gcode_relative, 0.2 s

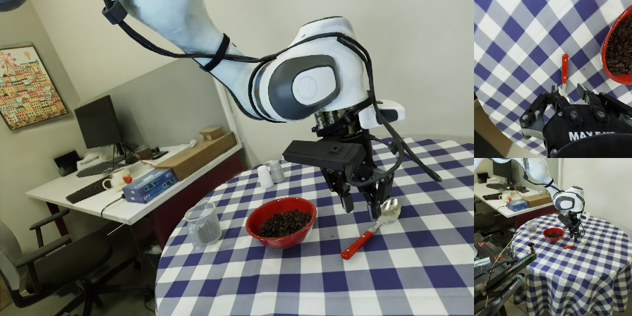R 591 -297 67, 0 1 -100, 44 90 1, 45. Camera 133 -399 382, 76 57 -30, 49 -82 -31

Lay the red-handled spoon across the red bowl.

G91 G1 X0.3 Y0.3 Z-2.2 A0.0 B0.0 C0.0 S44.7
